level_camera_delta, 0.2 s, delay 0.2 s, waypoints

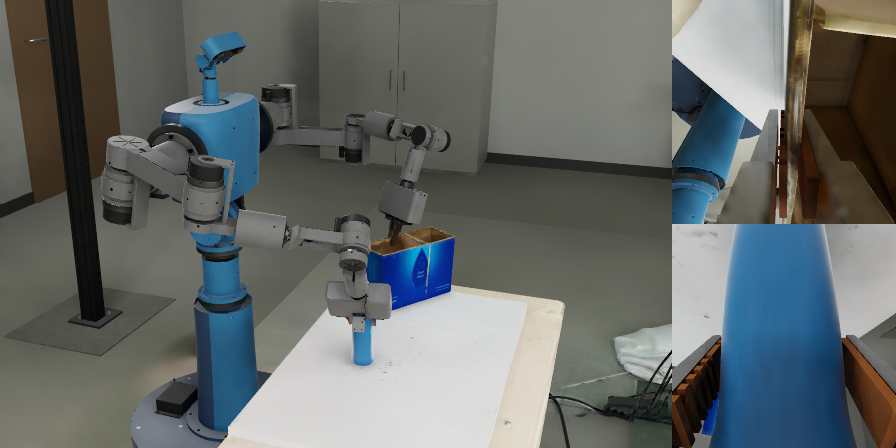R 60 800 1550, 9 77 63, -99 0 14, 48. L 152 749 1921, -25 95 -17, 57 0 -82, 4. Camera 908, 0 34 94, 100 0 0

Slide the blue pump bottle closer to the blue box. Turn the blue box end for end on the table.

R500500500500501500495 L498487471500454500497
